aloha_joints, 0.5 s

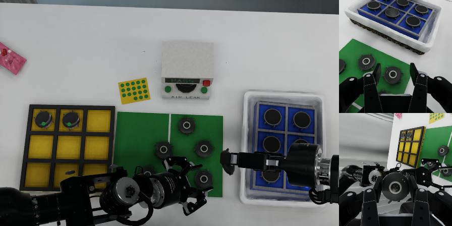R joints 74 -64 -6 102 135 -36 -21, 306 -107 310, 11 88 -46, 17 -48 -86, 46. L joints -43 12 -7 -86 -55 17 -14, 298 -74 75, 32 -70 -64, -89 -46 6, 57. Camera 155 0 1101, 28 2 -96, 7 -100 0
[-0.743, 0.207, -0.124, -1.498, -0.965, 0.300, -0.250, 0.65, 1.297, -1.110, -0.108, 1.789, 2.364, -0.636, -0.369, 0.53]

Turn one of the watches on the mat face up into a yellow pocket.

[-0.575, 0.690, -0.210, -1.685, -0.952, -0.363, 0.176, 0.73, 1.178, -0.994, -0.193, 1.771, 2.439, -0.490, -0.569, 0.32]
